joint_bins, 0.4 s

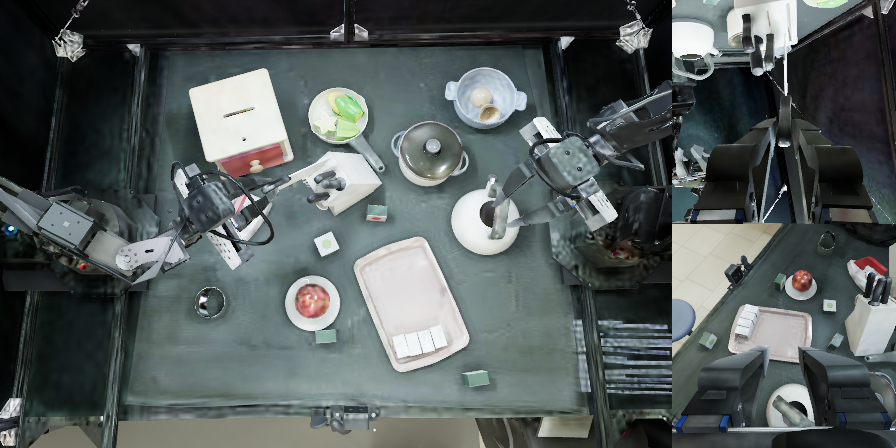R joints -22 -42 36 38 67 -57, -24 -201 284, -35 63 -69, 87 49 0, 25. L joints -28 -25 49 79 59 -95, 29 129 236, 55 -75 -36, 83 53 17, 10. Camera -196 25 925, 24 1 -97, -1 -100 -1

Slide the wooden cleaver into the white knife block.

128 128 128 128 128 128 105 138 115 135 129 113 121 0
